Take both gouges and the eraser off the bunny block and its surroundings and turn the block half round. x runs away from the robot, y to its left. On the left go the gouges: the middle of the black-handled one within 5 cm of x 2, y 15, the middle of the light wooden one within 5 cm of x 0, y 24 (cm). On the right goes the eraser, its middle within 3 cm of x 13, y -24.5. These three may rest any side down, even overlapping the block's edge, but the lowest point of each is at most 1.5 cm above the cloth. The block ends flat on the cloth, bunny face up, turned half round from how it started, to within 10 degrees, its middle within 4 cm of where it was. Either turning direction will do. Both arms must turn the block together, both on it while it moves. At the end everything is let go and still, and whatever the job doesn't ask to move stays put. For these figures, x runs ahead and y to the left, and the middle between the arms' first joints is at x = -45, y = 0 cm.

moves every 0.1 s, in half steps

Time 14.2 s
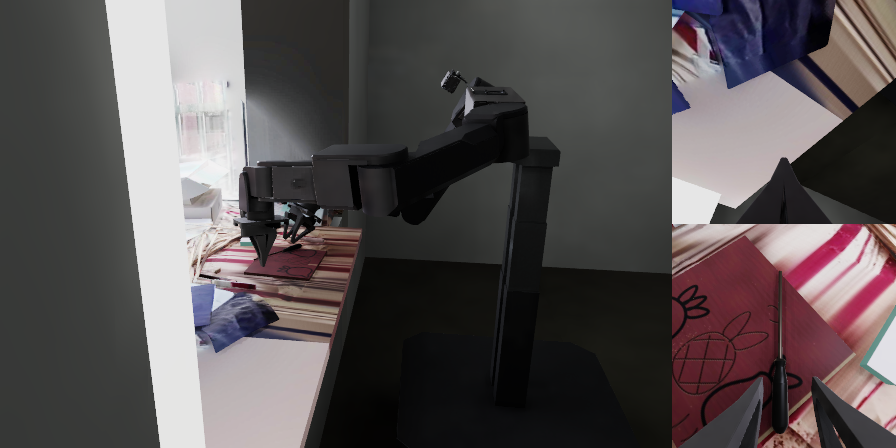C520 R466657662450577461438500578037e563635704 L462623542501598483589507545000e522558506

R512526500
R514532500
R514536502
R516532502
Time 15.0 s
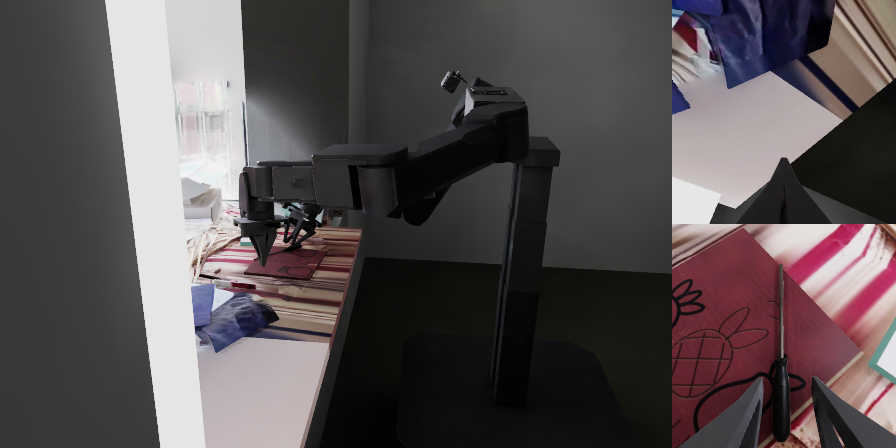C520 R466660661450577461438500579037e564636703 L462623542501598483589507545000e522558506

R520534499
R518534499
R518534499
R518534499
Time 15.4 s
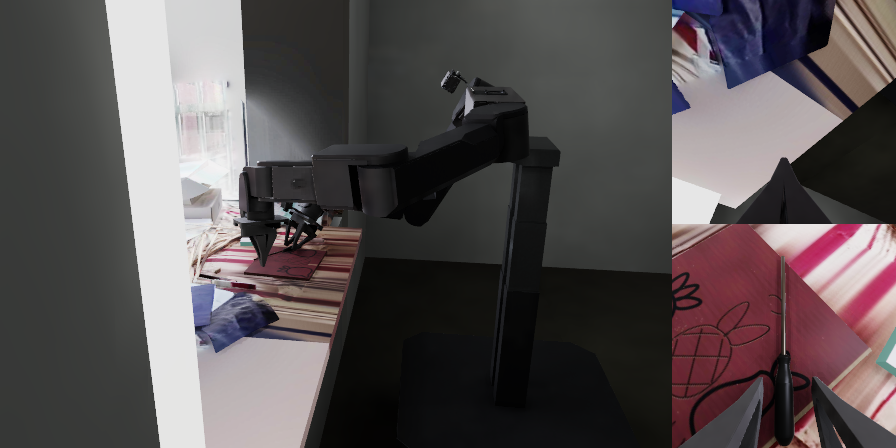C520 R467663661450577461438500579037e564636703 L462623542501598483589507545000e522558506

R520534499
R520536499
R520536499
R520538501501500494500
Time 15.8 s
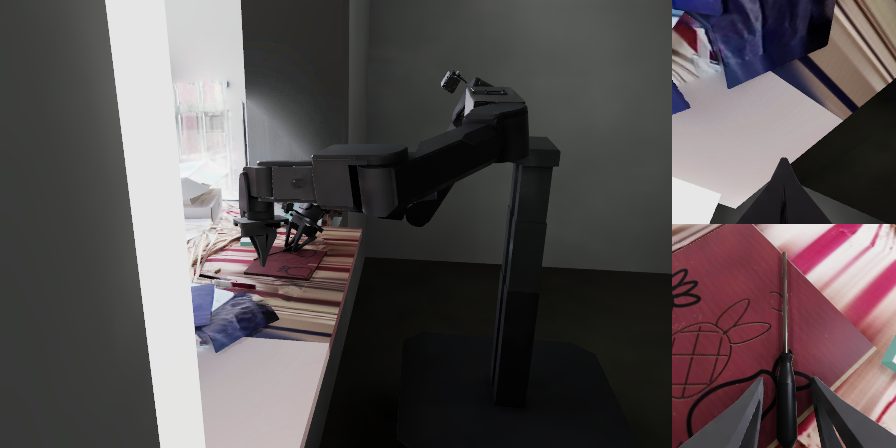C520 R467664661449576460438499579037e565636703 L462623542501598483589507545000e522558506

R522544501501500494500
R525548502503502492500
R500500500500500500500
R500500500
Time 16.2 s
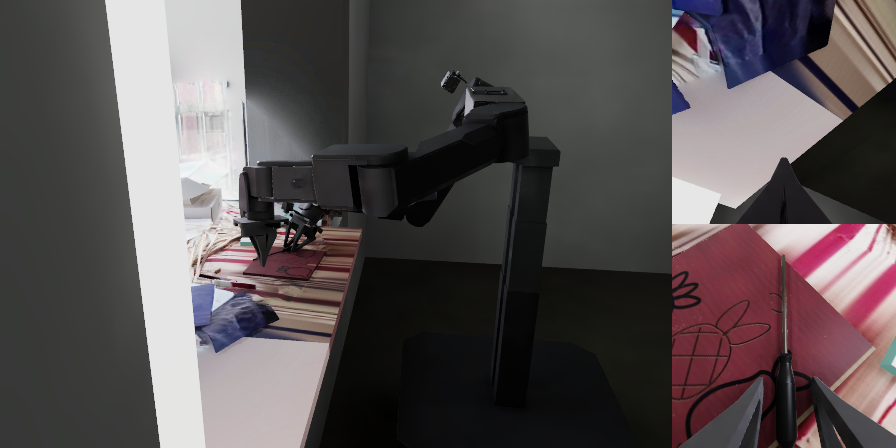C520 R466664661447575459438499579037e565636703 L462623542501598483589507545000e522558506

hold
R505508503
R505508503502502498463
R505508503502502498463
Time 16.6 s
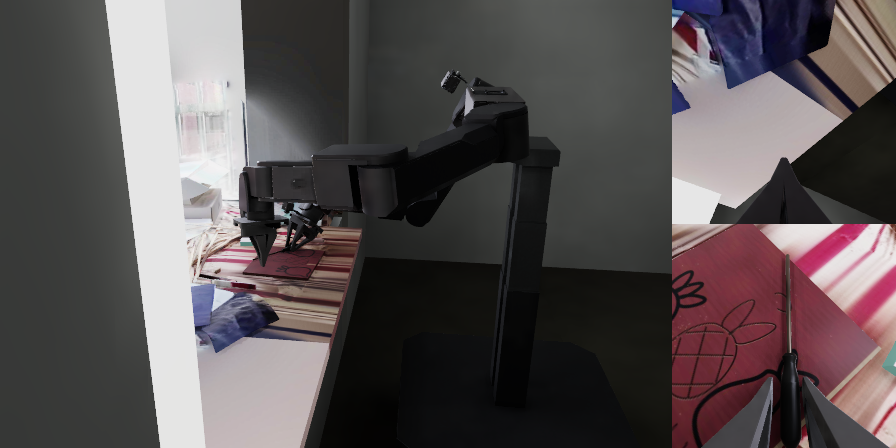C520 R466664660448575459438499578018e565636703 L462623542501598483589507545000e522558506

R504508501500502498478
R504506501500502498487
R504506499500502498487
R502504498500500500487
hold
R501480496
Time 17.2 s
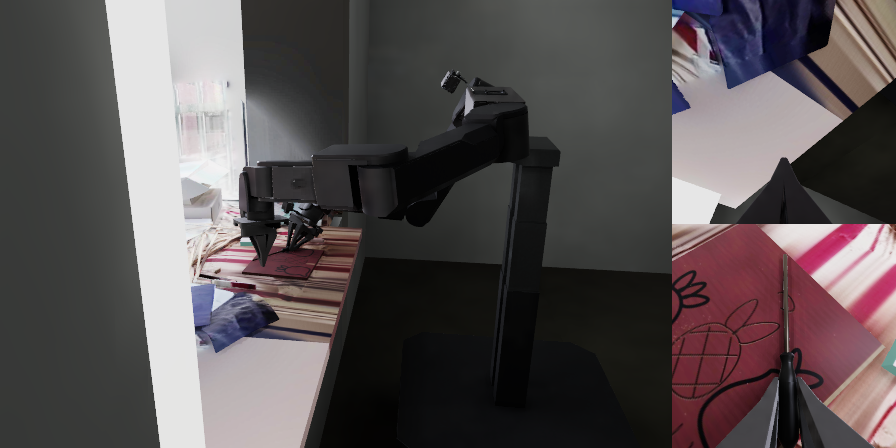C520 R466664661448576460438499578013e565637703 L462623542501598483589507545000e522558506

R503456493
R506444471
R507438450497502505490
R511444426495500507490
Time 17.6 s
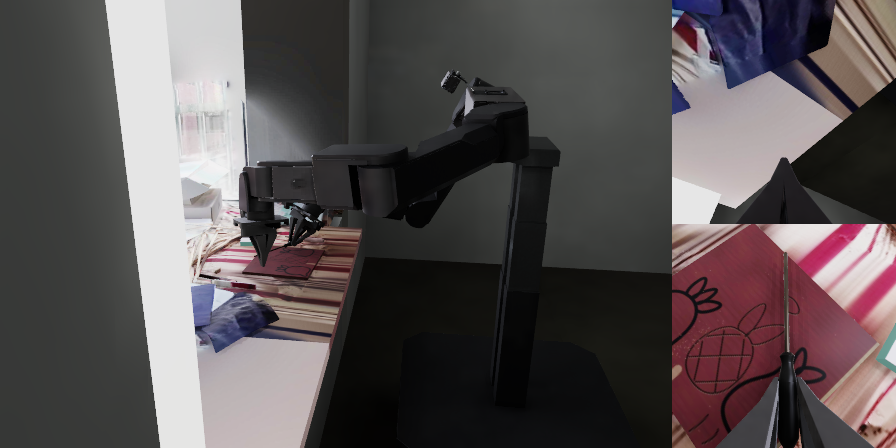C520 R468659659450579464440499580013e565637702 L462623542501598483589507545000e522558506

R516454415495498507490
R525478420
R527488419
R528492413498498502490
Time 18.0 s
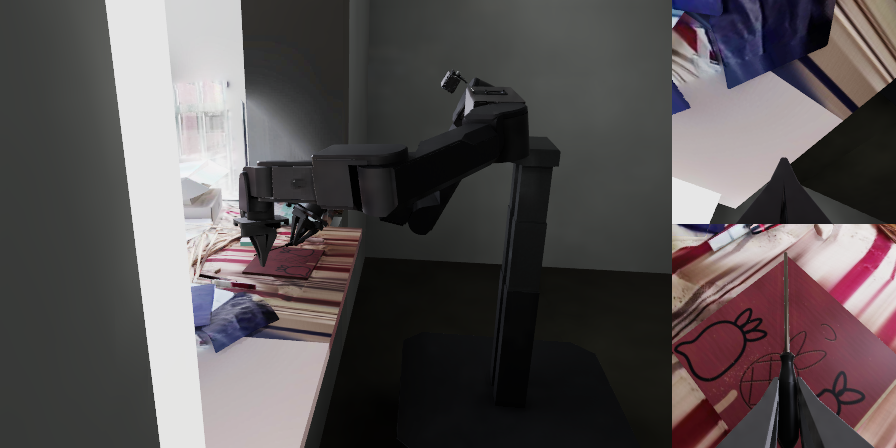C520 R471654645448578464442499581013e565641692 L462623542501598483589507545000e522558506

R528492415
R528492413
R528492417498498502490
R529494419498500500490
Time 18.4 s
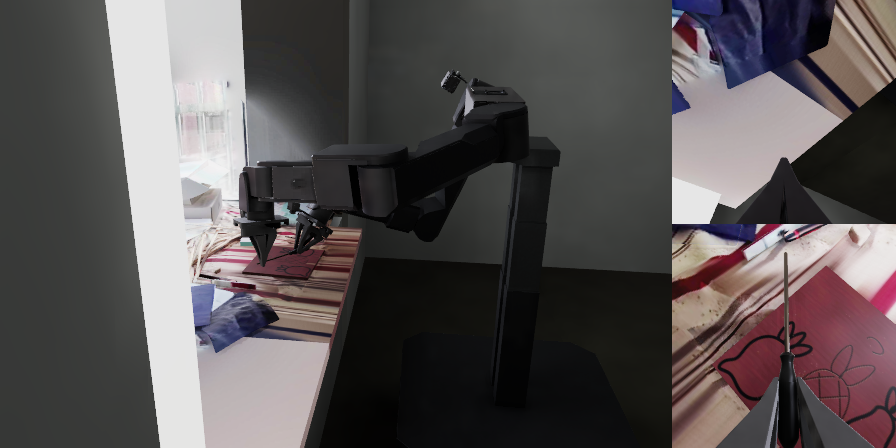C520 R474655632448578465443499582013e566643682 L462623542501598483589507545000e522558506

R528492415e502506469
R528494417e499502476
R527492421499496504490
R525492424498500502490
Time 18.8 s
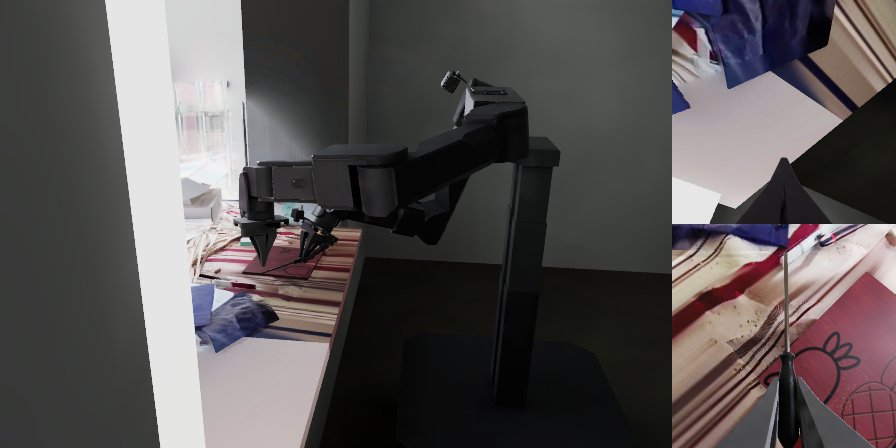C520 R478655619449579467445499583013e565644676 L462623542501598483589507545000e522558506

R530494413
R530498415496498501490e494498471
R528506425e489496481
R519504447
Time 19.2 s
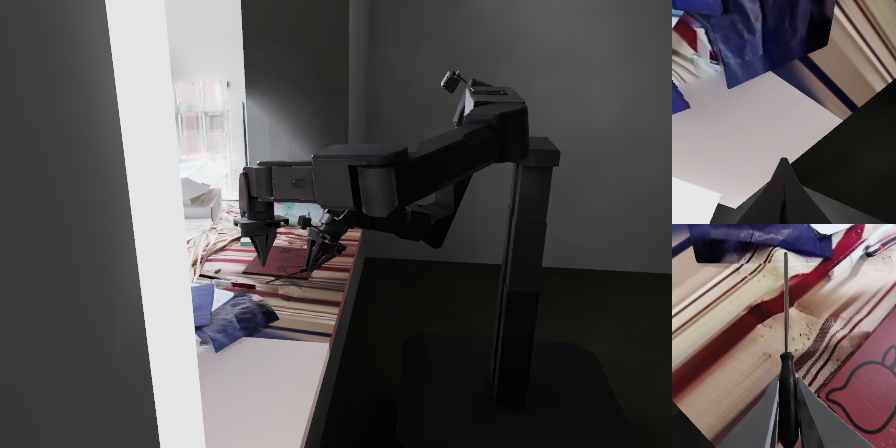C520 R483656605449579466445500584013e565644670 L462623542501598483589507545000e522558506

R512516468
R508522469500502500490
R511526466e490496499
R517522467e487494508
